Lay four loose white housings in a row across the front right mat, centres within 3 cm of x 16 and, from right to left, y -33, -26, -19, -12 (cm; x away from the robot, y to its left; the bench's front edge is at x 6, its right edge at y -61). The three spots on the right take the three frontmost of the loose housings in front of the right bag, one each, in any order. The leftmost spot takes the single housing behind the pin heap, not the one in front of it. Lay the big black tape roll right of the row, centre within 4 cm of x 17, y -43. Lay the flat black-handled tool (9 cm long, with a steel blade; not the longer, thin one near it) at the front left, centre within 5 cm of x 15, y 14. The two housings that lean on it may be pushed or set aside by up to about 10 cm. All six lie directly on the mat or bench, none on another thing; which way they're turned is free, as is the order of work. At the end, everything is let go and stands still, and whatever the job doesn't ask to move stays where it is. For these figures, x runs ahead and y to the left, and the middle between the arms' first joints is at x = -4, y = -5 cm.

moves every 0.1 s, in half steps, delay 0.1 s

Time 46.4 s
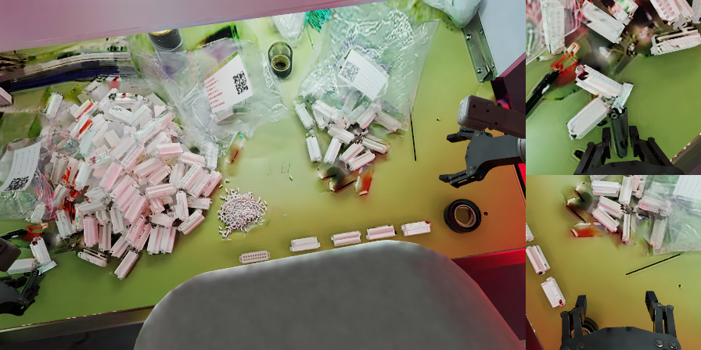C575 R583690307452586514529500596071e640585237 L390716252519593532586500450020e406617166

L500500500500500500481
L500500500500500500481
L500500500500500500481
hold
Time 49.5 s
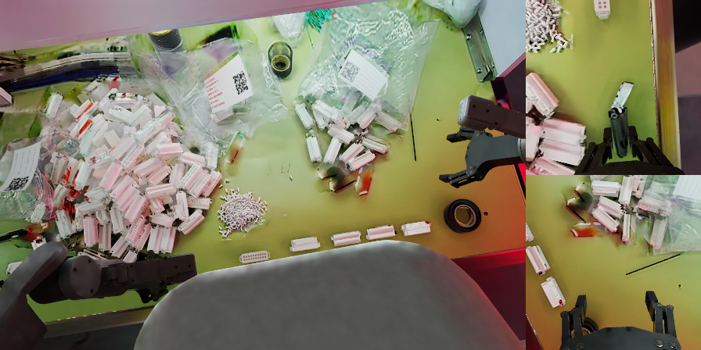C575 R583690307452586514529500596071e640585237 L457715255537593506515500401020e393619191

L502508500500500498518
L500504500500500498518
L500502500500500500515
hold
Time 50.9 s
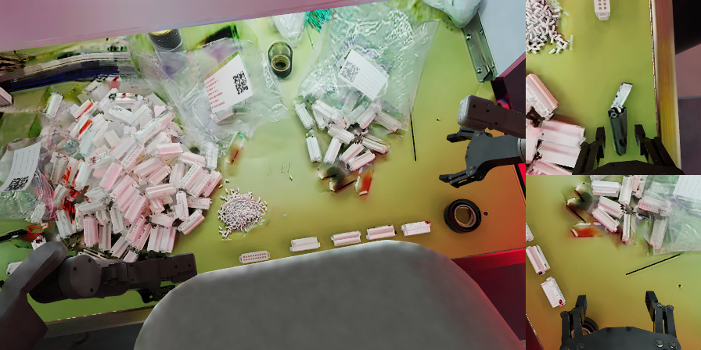C575 R583690307452586514529500596071e640585237 L457712256538593505515500401037e392615191

L450422498503502484513
L423444498504502487523
L418456491501500482517e534500406
L412472494502496486517e533508424
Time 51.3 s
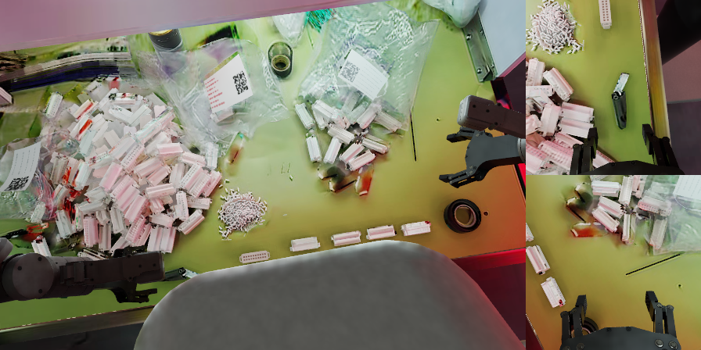C575 R583690307452586514529500596071e640585237 L447699255550586506512499401063e390604186

L433488501503494492509
L472494499501498496505
L488500502
hold
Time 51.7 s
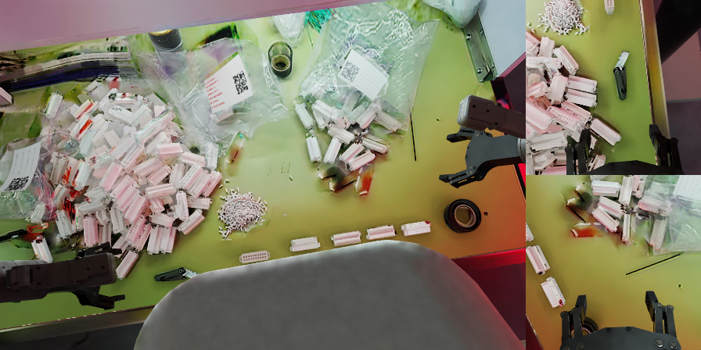C575 R583690307452586514529500596071e640585237 L438697256552585508514501401072e394605178

hold
hold
hold
hold
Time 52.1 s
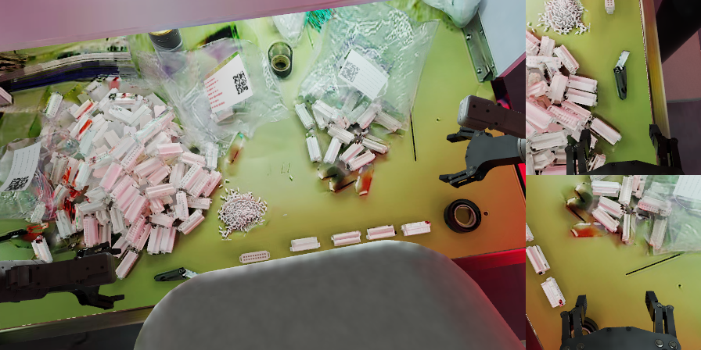C575 R583690307452586514529500596071e640585237 L438697255552585508515500401072e394605178

hold
hold
hold
hold
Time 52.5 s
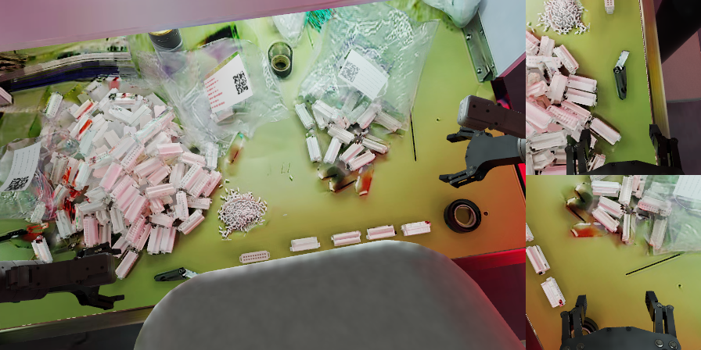C575 R583690307452586514529500596071e640585237 L438697255552585508515500401072e394605178

hold
hold
hold
hold
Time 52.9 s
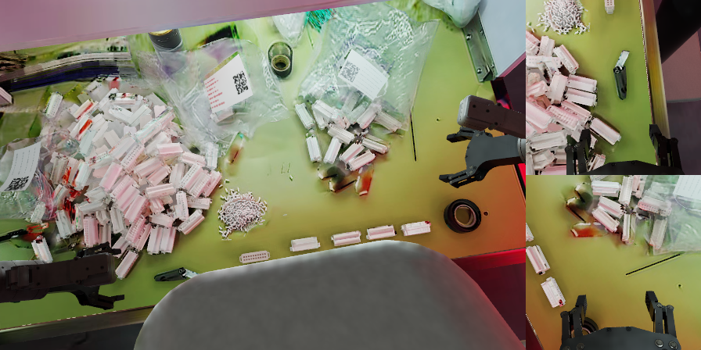C575 R583690307452586514529500596071e640585237 L438697255552585508515500401072e394605178

done
